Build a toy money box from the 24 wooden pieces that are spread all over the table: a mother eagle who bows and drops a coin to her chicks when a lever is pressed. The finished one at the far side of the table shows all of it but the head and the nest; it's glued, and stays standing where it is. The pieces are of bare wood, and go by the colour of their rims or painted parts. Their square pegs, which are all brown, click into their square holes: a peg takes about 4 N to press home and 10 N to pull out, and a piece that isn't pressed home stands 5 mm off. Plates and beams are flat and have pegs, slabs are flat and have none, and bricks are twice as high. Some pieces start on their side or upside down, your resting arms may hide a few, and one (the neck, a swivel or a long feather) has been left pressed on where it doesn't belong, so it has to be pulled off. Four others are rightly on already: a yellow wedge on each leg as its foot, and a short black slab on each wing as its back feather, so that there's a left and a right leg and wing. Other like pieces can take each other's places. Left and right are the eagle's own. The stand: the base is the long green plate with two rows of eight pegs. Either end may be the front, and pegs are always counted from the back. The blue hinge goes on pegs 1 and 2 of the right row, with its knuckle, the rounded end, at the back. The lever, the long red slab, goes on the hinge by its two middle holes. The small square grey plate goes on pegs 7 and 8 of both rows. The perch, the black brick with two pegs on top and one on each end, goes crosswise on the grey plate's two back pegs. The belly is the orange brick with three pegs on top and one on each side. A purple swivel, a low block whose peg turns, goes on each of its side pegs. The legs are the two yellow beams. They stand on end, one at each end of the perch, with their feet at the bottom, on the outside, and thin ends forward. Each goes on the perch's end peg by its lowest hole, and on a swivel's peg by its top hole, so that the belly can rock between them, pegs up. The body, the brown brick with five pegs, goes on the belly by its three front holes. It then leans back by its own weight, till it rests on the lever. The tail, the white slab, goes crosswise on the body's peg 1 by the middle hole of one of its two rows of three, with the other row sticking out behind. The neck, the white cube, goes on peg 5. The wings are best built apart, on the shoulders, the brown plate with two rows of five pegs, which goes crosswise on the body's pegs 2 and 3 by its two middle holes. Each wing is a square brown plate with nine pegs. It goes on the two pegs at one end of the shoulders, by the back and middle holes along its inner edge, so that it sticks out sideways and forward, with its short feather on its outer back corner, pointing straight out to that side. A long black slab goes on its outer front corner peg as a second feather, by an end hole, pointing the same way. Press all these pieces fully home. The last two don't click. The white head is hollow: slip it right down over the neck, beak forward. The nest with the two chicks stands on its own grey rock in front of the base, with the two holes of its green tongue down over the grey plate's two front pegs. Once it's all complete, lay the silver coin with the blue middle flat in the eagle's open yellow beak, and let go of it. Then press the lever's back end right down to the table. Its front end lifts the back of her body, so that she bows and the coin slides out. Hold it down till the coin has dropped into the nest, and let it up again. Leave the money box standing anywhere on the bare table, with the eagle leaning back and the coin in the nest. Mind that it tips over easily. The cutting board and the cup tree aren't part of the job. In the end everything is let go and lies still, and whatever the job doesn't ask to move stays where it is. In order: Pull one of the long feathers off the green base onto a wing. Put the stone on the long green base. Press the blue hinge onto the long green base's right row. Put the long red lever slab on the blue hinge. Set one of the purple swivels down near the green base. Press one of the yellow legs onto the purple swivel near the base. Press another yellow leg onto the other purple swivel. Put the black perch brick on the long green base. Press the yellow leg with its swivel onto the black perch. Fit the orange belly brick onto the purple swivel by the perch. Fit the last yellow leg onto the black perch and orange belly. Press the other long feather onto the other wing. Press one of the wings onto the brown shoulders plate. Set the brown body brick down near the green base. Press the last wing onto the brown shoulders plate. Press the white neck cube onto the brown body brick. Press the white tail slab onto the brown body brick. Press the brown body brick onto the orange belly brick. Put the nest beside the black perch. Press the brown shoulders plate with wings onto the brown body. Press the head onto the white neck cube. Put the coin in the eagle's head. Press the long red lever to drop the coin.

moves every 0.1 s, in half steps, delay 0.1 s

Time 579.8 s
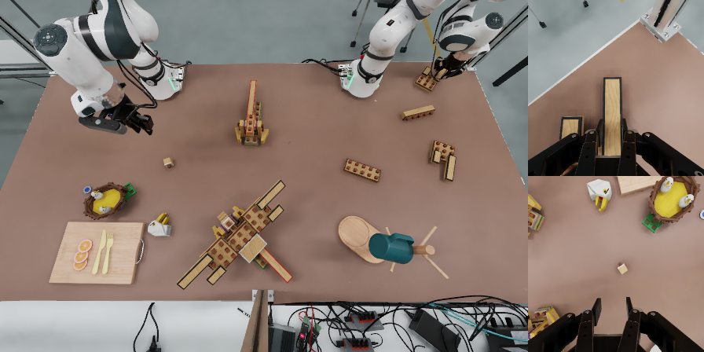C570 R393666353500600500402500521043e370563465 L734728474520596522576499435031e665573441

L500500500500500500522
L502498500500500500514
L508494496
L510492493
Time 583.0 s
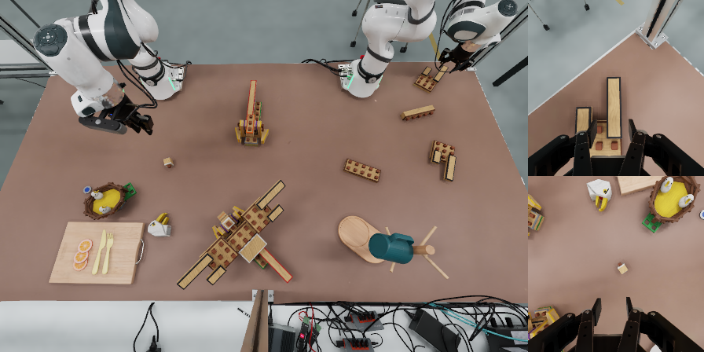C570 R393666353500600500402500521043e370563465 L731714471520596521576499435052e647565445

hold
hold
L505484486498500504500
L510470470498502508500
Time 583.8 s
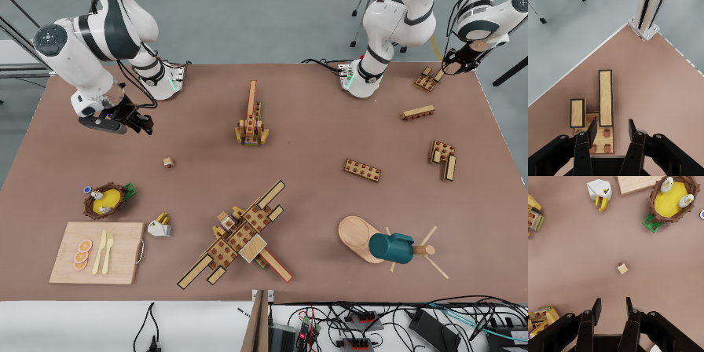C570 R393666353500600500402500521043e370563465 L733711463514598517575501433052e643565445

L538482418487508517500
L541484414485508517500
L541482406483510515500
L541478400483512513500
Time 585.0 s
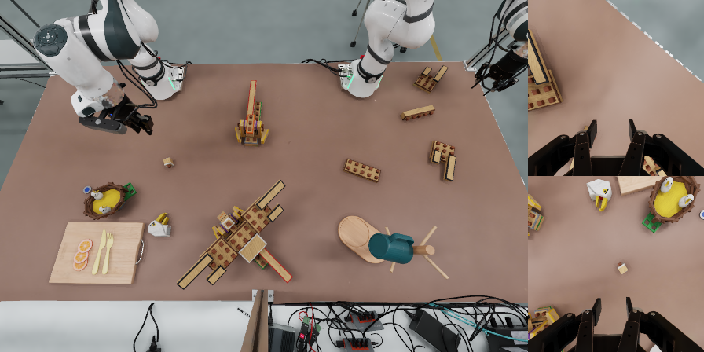C570 R393666353500600500402500521043e370563465 L740697420497599489559493419052e643565445

L422368502533516478500
L411372513535512476500
L413394526531508478500
L420414532527504479500
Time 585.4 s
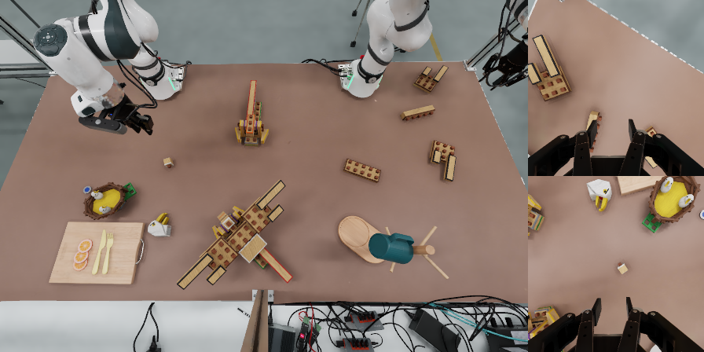C570 R393666353500600500402500521043e370563465 L731680415502600496550496413052e619568427

L446446533521500485500
L468470532514498491500
L485486527510496495500
L491494524506496496500e477520481
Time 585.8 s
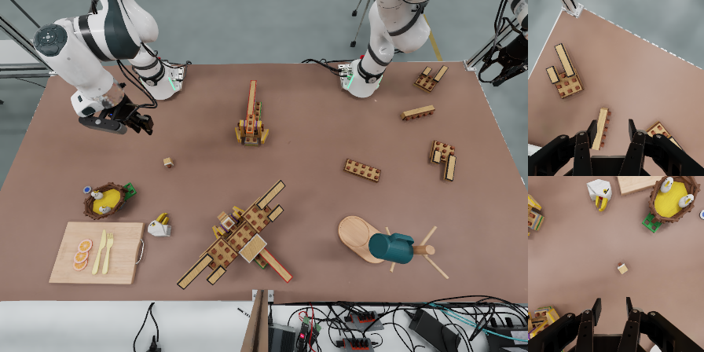C570 R393666353500600500402500521043e370563465 L723672416508600504547500412052e602574421

L495494520506496496500
L495492518506496496500
L497490518506496496500
L497490516506496496500
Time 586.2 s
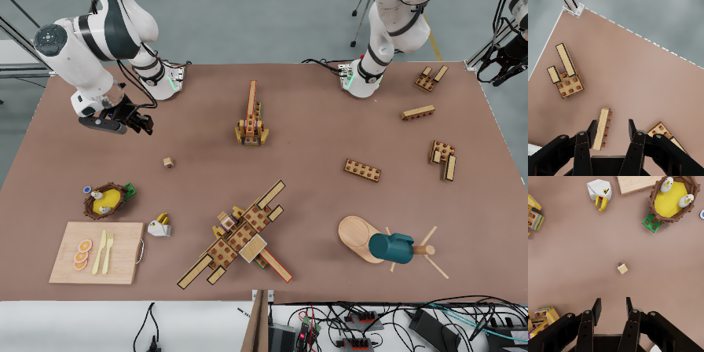C570 R393666353500600500402500521043e370563465 L723673417508600504547500412052e601575421

L497492514506496496500
L498496508
hold
hold
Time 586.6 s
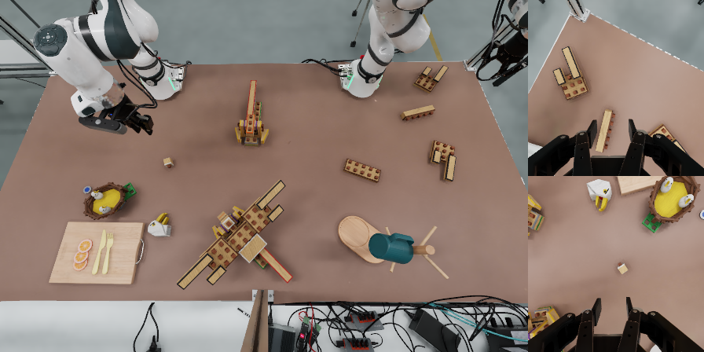C570 R393666353500600500402500521043e370563465 L722671419510599507548501412052e598577419

L502504496
L502504494
L504504496
L504502494
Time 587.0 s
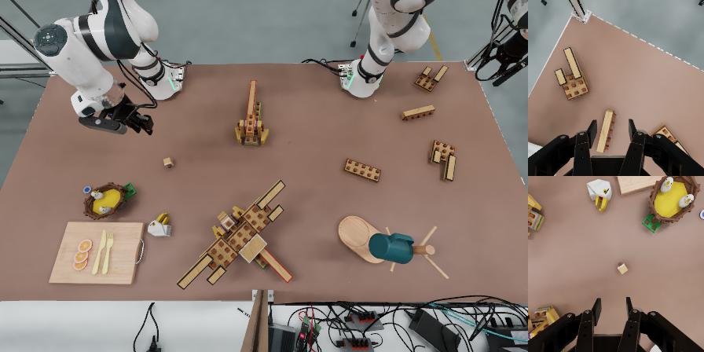C570 R393666353500600500402500521043e370563465 L722671419510599508548502412052e598578418

L504502494
L504500494
L504500494
L504500494
L504500494
L504500494
L504500494
L504500494
L502500496
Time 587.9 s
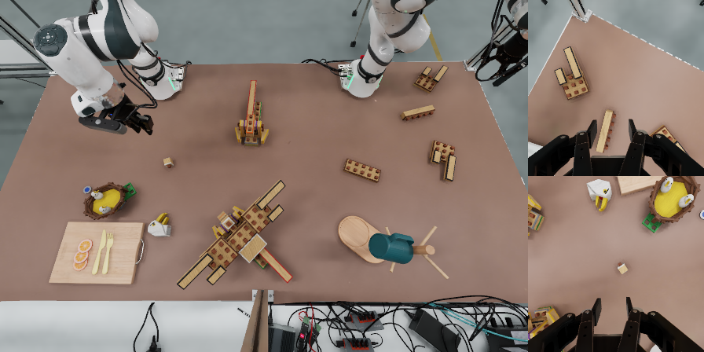C570 R393666353500600500402500521043e370563465 L722671419510599508549502413052e598578418

hold
hold
hold
hold
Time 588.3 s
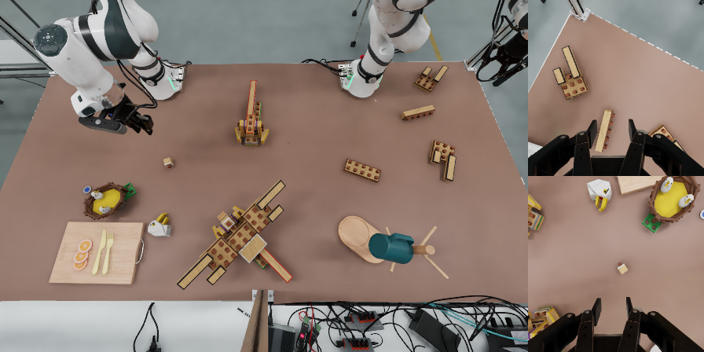C570 R393666353500600500402500521043e370563465 L722671419510599507549501413052e599577419

hold
hold
L497512482498494502537
L492526464498486502537
L489544439496480502536
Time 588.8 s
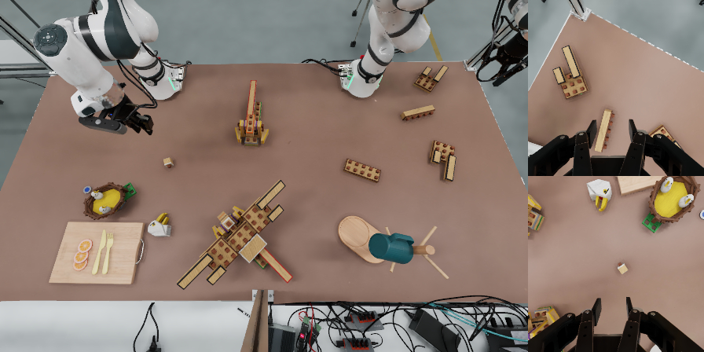C570 R393666353500600500402500521043e370563465 L722672418510599507550501414060e599577419

L486556425494476502522
L486556425494476502508
L488556427494474504500
L490556429494472504500
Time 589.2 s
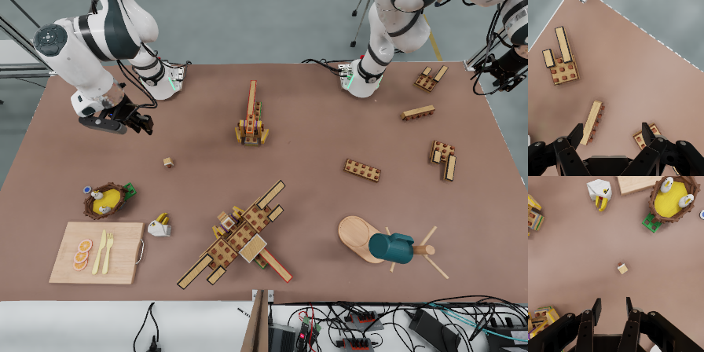C570 R393666353500600500402500521043e370563465 L720679407508599506560500420089e600577417

L492558427494472504500
L495544448496478504500
L495546446496478504500e527506475
L493548444494476506500
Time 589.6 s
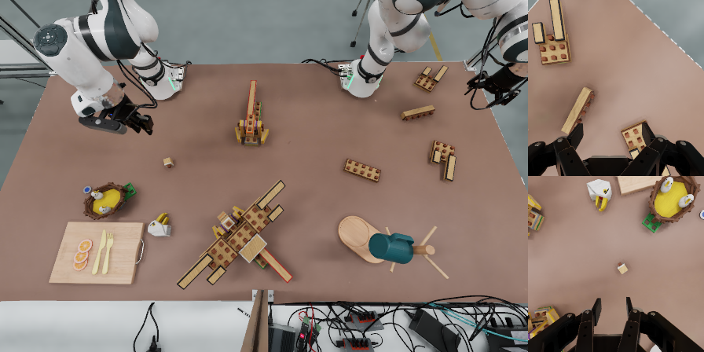C570 R393666353500600500402500521043e370563465 L718687397507600505570499428089e603578415

L491556433494474506500
L492548452496480504500
L491550449496478504500
L491552445496476504500
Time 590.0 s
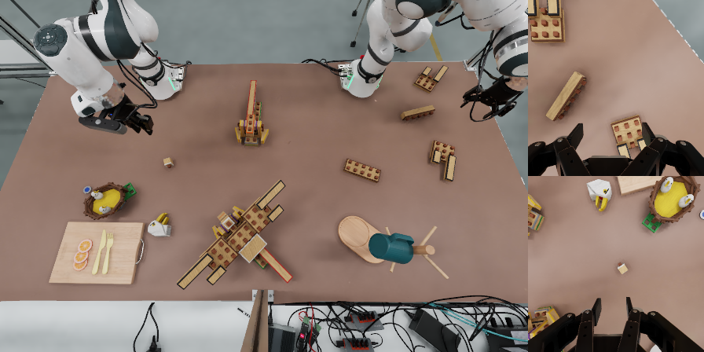C570 R393666353500600500402500521043e370563465 L716693387505600503577498437089e606579411

L487560437496472506500
L490548453498480506500
L490552459498480506500
L494552468498480506500
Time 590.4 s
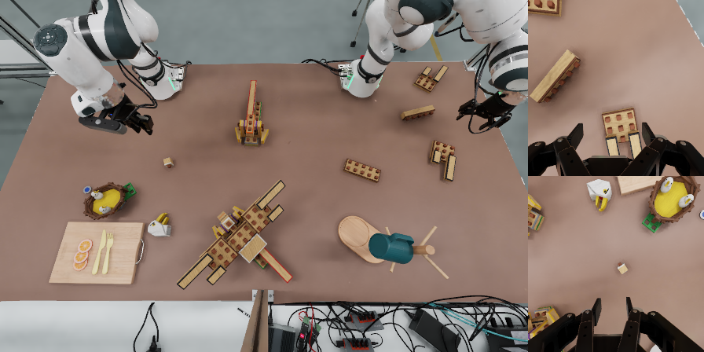C570 R393666353500600500402500521043e370563465 L715700377504600502584498446089e610580408

L493556472498480506500
L493554478498482504500
L495544490500486504500
L496542502502488502500
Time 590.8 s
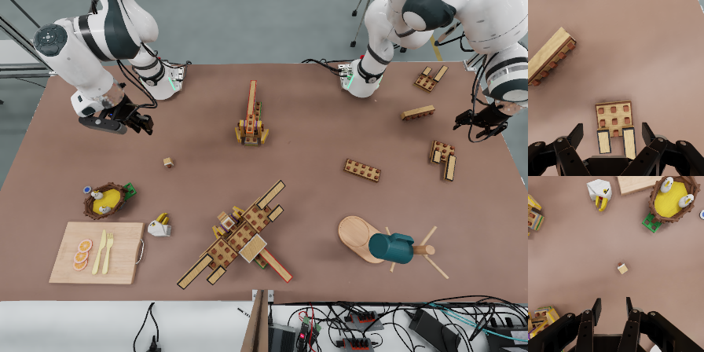C570 R393666353500600500402500521043e370563465 L714705371502600500588498453089e613582404

L495540512504490502500
L497542516504492502500
L499542520504492502500
L501540522506492502500
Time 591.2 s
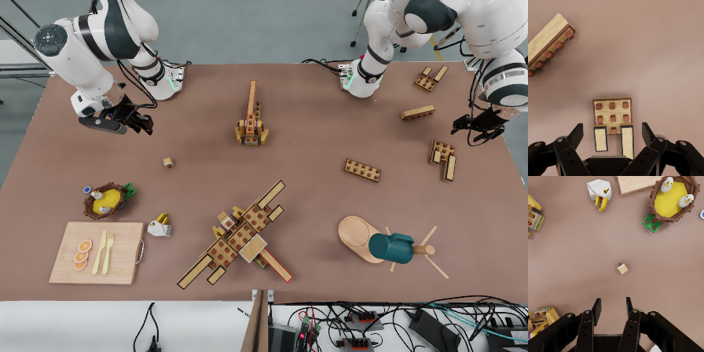C570 R393666353500600500402500521043e370563465 L713709367501600498590498457089e615583403

L501540522506492500500
L501540522506494500500
L501536524506496500500
L501532528508496500500
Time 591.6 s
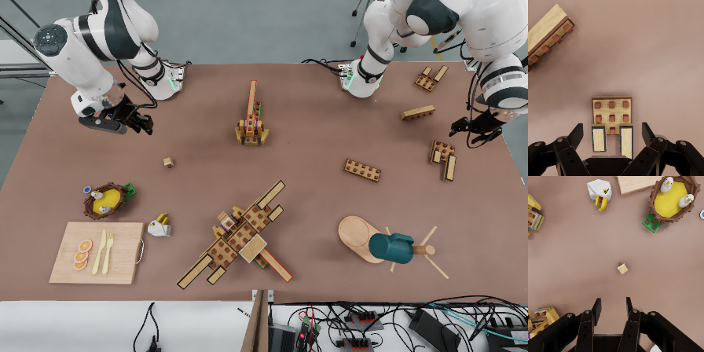C570 R393666353500600500402500521043e370563465 L713711366500600497591499460089e616584402

L502528530508496498500
L502526530508498498500
L502526530508498498500
L502526530508498498500
L502524530508498498500
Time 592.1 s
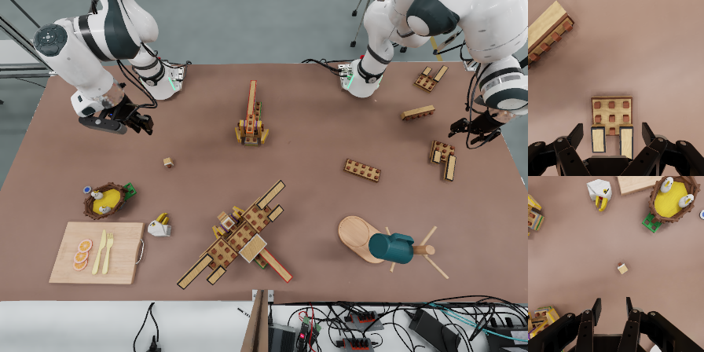C570 R393666353500600500402500521043e370563465 L713712366500600497592499460089e616584401

L501518526506500498500
L499512520
L495504512
L496500504
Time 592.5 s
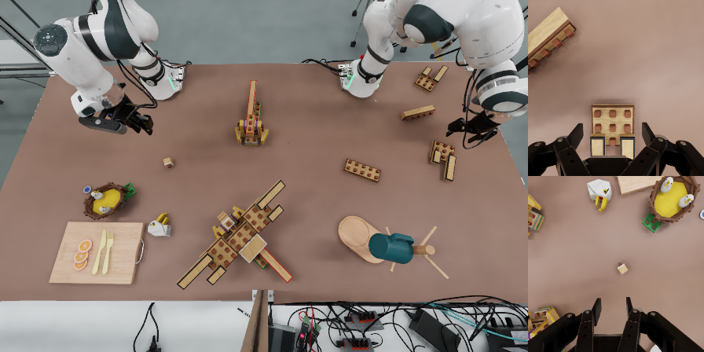C570 R393666353500600500402500521043e370563465 L714715370501600500592499462089e616587399

L494496498
L494494496
L494494496
L494494498
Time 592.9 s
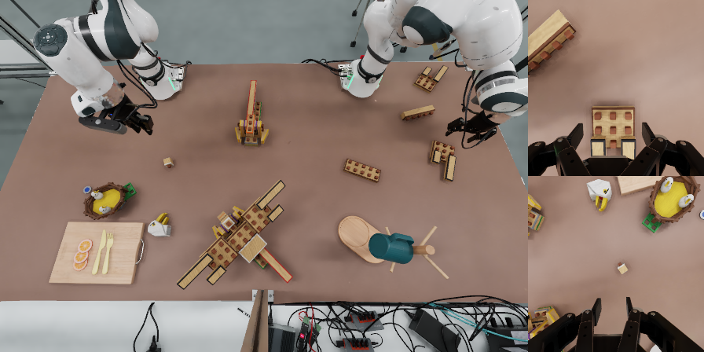C570 R393666353500600500402500521043e370563465 L714716370501600501592499461089e615587398

L494494498
L494494498
L492496498
L492496498
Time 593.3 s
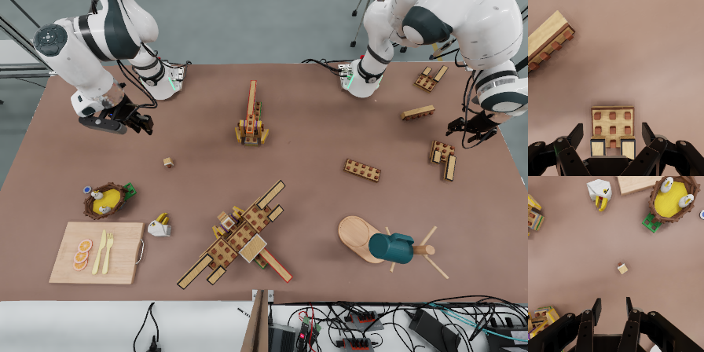C570 R393666353500600500402500521043e370563465 L714715370501600501592499461089e615587398

L492498498
L494498498
hold
hold
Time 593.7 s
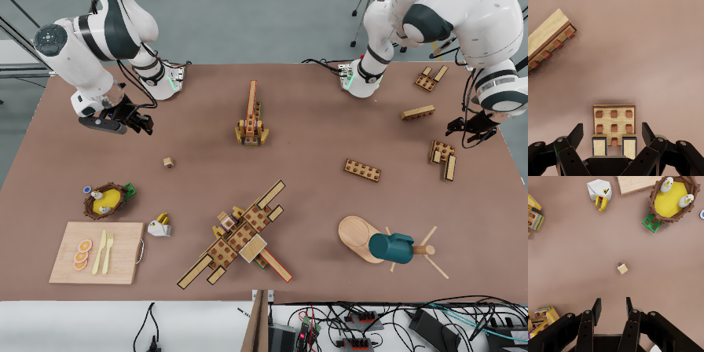C570 R393666353500600500402500521043e370563465 L713715370500600500592499461089e615586399

hold
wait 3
L502528500
L502548498
L504552498
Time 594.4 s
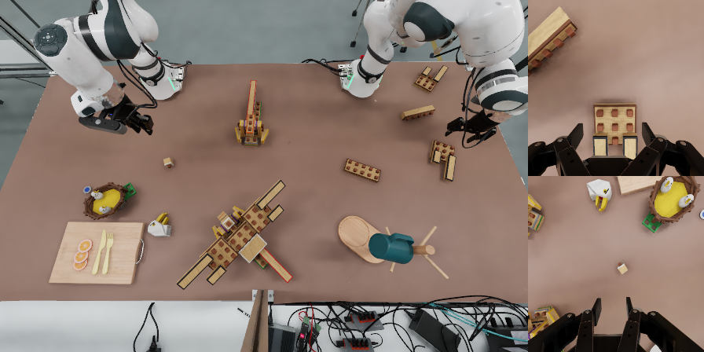C570 R393666353500600500402500521043e370563465 L712715369500600499592500461089e616586399

L512558501
L518556503
L522554505504498496500
L524548505506498494500
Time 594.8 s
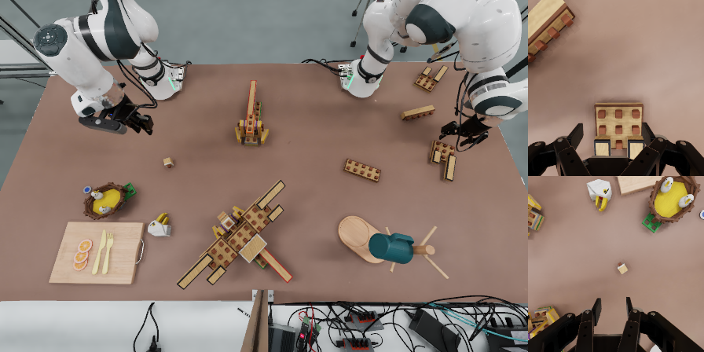C570 R393666353500600500402500521043e370563465 L710722369498600498592501460089e618587398

L526542503506500494500
L528538499506500494500
L528538497504500494500
L528536497504500494500
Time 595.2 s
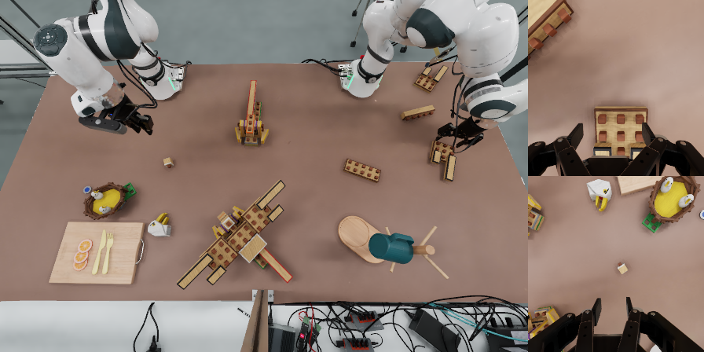C570 R393666353500600500402500521043e370563465 L710726369497600498592502461089e619589396

L528538499504500494500
L528538499504500494500
L528532499504500494500
L528528499504500494500
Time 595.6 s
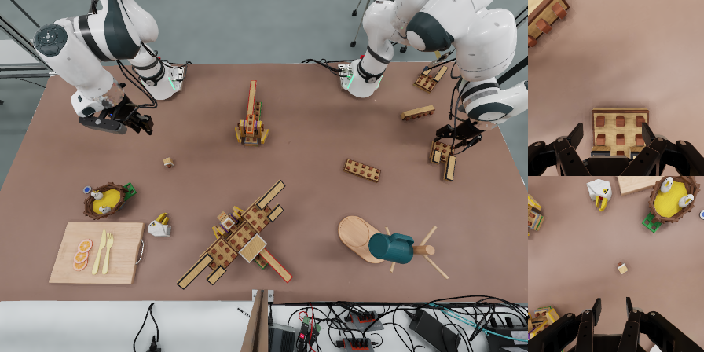C570 R393666353500600500402500521043e370563465 L710728369497600498592502461089e620590395

L526524499504500494500
L526522499504500494500
L524520501504500494500
L524520501504500494500
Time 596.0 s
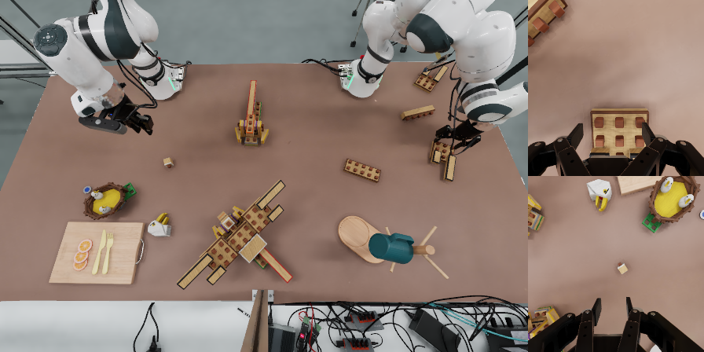C570 R393666353500600500402500521043e370563465 L710729369498600498592501461089e620591394

L522520501506500494500
L518516503
L512510501e505512490
L504502500
